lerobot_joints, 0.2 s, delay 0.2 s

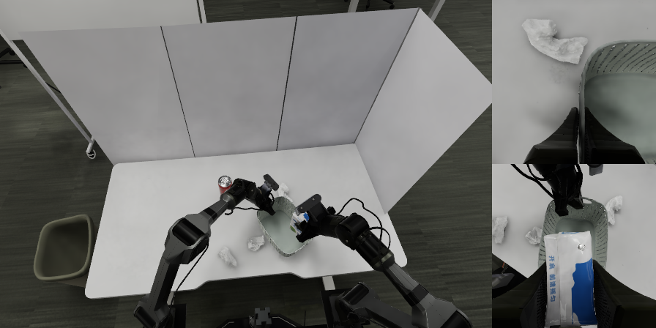R joints 31 58 -52 2 55 -7, 221 -169 260, 46 33 -82, 59 -81 0, 36. L joints -40 129 -104 -19 47 29, 372 -86 84, 11 -43 -90, -86 -49 12, 2. Camera -107 19 1074, 57 -2 -82, -7 -100 -2
{"right_j1.pos": 30.6, "right_j2.pos": 58.4, "right_j3.pos": -52.3, "right_j4.pos": 2.2, "right_j5.pos": 54.7, "right_j6.pos": -6.9, "right_grip.pos": 36, "left_j1.pos": -40.3, "left_j2.pos": 129.0, "left_j3.pos": -103.8, "left_j4.pos": -18.8, "left_j5.pos": 46.6, "left_j6.pos": 29.4, "left_grip.pos": 2}

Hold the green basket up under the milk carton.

{"right_j1.pos": 29.9, "right_j2.pos": 65.7, "right_j3.pos": -58.4, "right_j4.pos": 2.8, "right_j5.pos": 53.6, "right_j6.pos": -7.8, "right_grip.pos": 0, "left_j1.pos": -39.9, "left_j2.pos": 127.8, "left_j3.pos": -115.2, "left_j4.pos": -17.8, "left_j5.pos": 59.2, "left_j6.pos": 28.4, "left_grip.pos": 0}
